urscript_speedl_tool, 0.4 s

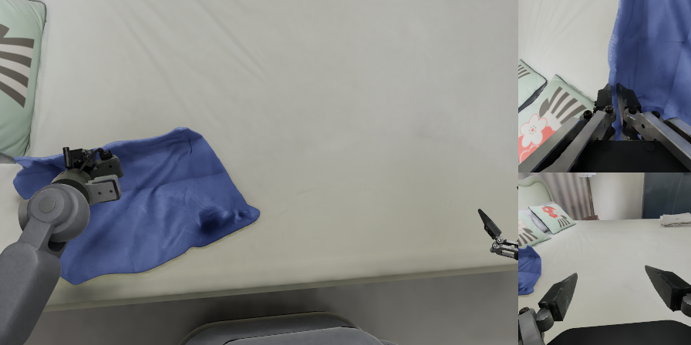R 453 1069 232, -47 25 84, 87 1 49, 88. L -351 1172 355, -7 80 60, 17 60 -78, 9. Camera 1357, 0 97 26, 100 0 0

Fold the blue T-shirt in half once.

speedl(in_tool([0.000, 0.000, 0.000, 0.00, 0.00, 0.00]), a=5) # right
rq_move(0) # right
speedl(in_tool([0.007, 0.175, -0.132, 0.49, -0.01, 0.03]), a=5) # left
rq_move(255) # left
